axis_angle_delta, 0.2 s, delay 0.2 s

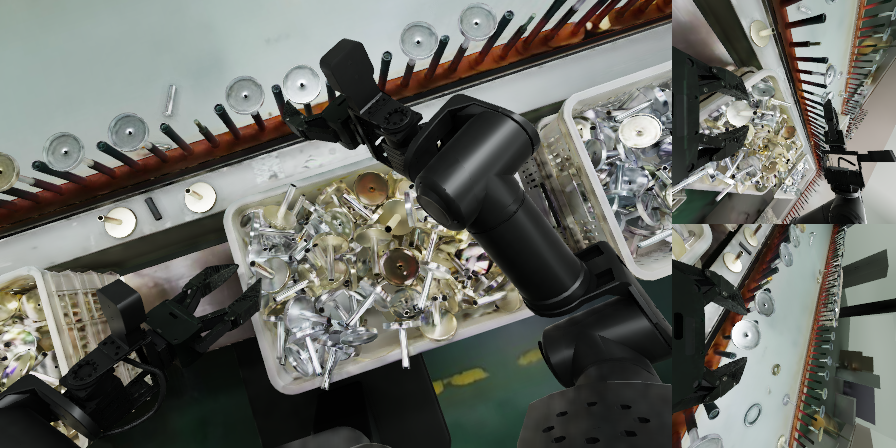R 505 -160 197, 74 34 -58, 42 -91 0, 82. L 240 24 168, 36 -72 -60, -65 -65 39, 51. Camera 200 -118 827, 11 -3 -99, -31 -95 -1

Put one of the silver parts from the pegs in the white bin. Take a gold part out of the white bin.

right position: 0.8 0.5 -0.7; rotation: 0.88 -0.13 0.46 0.2; gripper: 8.2
left position: 0.5 -0.9 -0.7; gripper: 3.0
